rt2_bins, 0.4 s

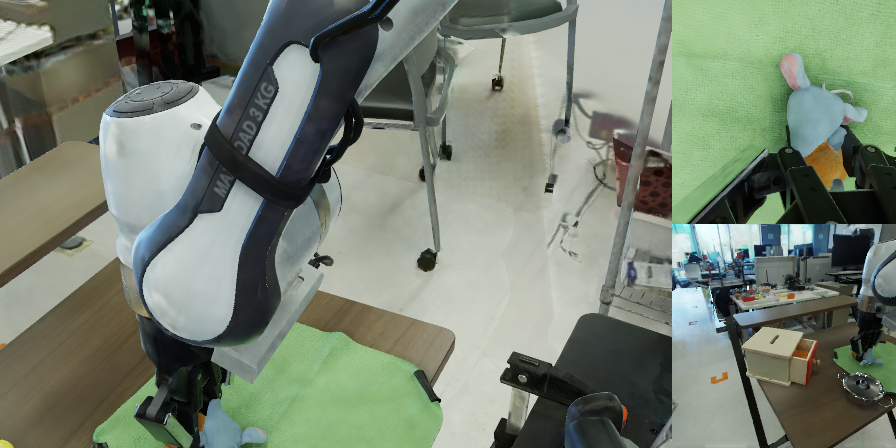R 609 39 22, -1 0 -100, -20 98 0, 34. Camera 207 425 601, 46 -71 -54, -84 -54 0

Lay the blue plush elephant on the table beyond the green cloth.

0 128 128 128 128 127 128 254
